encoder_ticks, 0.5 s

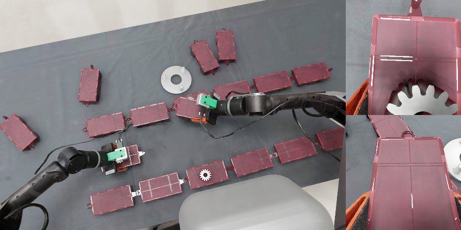R joints 20 135 -59 -40 -39 25, 441 -76 123, 35 66 -66, 88 -48 -1, 75. L joints -13 121 -67 2 50 44, 354 252 28, -2 -49 -87, -100 1 1, 75. Camera 214 82 923, 28 -8 -96, -26 -97 0
2279,3588,1375,1591,1610,2335,75,1896,3420,1281,2076,2616,2550,75

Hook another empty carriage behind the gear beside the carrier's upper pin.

2239,3777,1319,1732,1601,2072,62,1897,3422,1282,2079,2614,2550,61
